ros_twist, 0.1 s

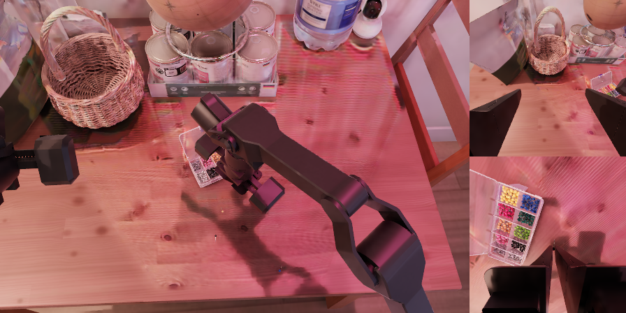R 391 -4 49, 11 4 -99, -73 -68 -11, 3. L 354 305 292, 76 1 -65, 1 -100 -1, 86. Camera 53 17 788, 47 -2 -88, -5 -100 0

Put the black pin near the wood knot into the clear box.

right_twist: {linear: {x: 0.028, y: 0.052, z: -0.008}, angular: {x: -0.06, y: -0.20, z: 0.98}}
right_gripper: {position: 0.000}
left_twist: {linear: {x: 0.000, y: 0.000, z: 0.000}, angular: {x: 0.00, y: 0.00, z: 0.00}}
left_gripper: {position: 0.086}
